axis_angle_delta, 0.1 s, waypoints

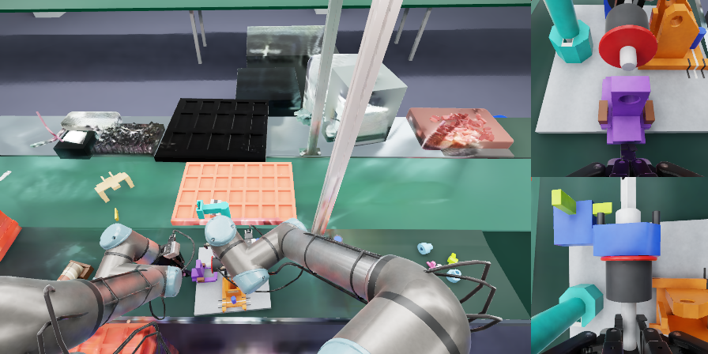R 371 152 79, 20 4 -98, -97 -14 -20, 16. L 351 307 21, 7 -47 -88, -99 -14 0, 1. Camera -59 10 974, 68 4 -73, 5 -100 0

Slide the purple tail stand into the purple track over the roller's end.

right position: 0.0 0.1 0.0; rotation: 0.05 -1.00 0.01 0.8; gripper: 0.0
left position: 0.2 -0.9 0.1; rotation: 0.51 -0.71 0.48 0.1; gripper: 0.0
